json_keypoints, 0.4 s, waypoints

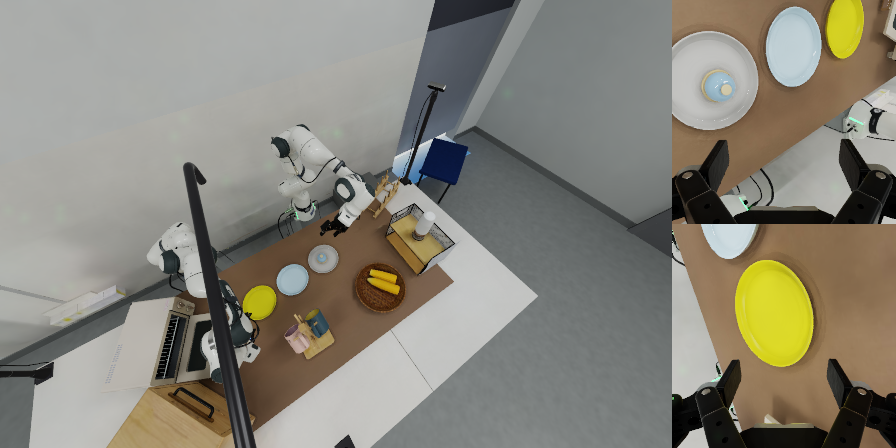R 574 -188 100, -58 26 -77, 73 -26 -63, 82. L 452 335 278, -13 -61 -78, -16 -77 62, 88. Camera 972 78 1283, -46 28 -84, 54 84 -2
{"right": {"points": [643.5, -219.2, 192.5, 537.0, -174.6, 131.8, 611.6, -201.3, 67.3]}, "left": {"points": [468.3, 408.1, 372.3, 443.7, 294.1, 311.5, 460.9, 376.8, 244.8]}}

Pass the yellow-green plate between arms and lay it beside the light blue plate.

{"right": {"points": [641.5, -223.4, 215.0, 534.0, -178.6, 156.1, 607.3, -206.7, 90.2]}, "left": {"points": [467.7, 407.9, 372.0, 443.1, 294.0, 311.2, 460.2, 376.5, 244.6]}}
